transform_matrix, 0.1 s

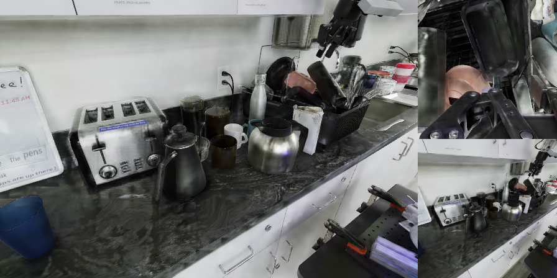R 491 -108 481, 30 2 -95, 18 98 7, 39. Camera 54 634 583, 75 -44 -50, -52 -85 -3
matrix: -0.937 0.182 0.298 0.491 0.196 0.981 0.016 -0.108 -0.289 0.074 -0.955 0.481; gripper: 0.039

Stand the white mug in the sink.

matrix: -0.923 0.197 0.330 0.485 0.199 0.980 -0.028 -0.061 -0.329 0.040 -0.944 0.466; gripper: 0.040
